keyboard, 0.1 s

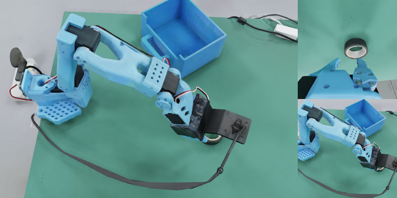R 108 532 225, 48 86 -15, 31 -1 95, 30. Camera 583, 0 88 48, 100 0 0

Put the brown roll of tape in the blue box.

> f2 s1 x1
